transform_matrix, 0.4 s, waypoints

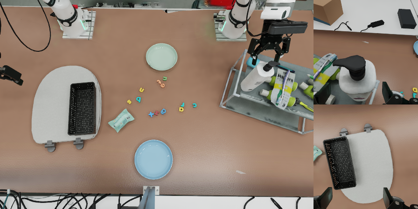R 586 -510 414, 1 3 -100, -9 -100 -3, 89. L 476 465 365, 67 4 -74, 6 -100 1, 89. Camera 882 21 1035, -33 0 -95, 0 100 1
right matrix: 0.996 -0.088 0.011 0.586 -0.089 -0.996 0.026 -0.510 0.009 -0.027 -1.000 0.414; gripper: 0.089
left matrix: 0.736 0.064 0.674 0.476 0.051 -0.998 0.038 0.465 0.675 0.006 -0.738 0.365; gripper: 0.089

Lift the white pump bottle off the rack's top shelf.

left matrix: 0.746 0.043 0.664 0.494 0.029 -0.999 0.032 0.465 0.665 -0.004 -0.747 0.353
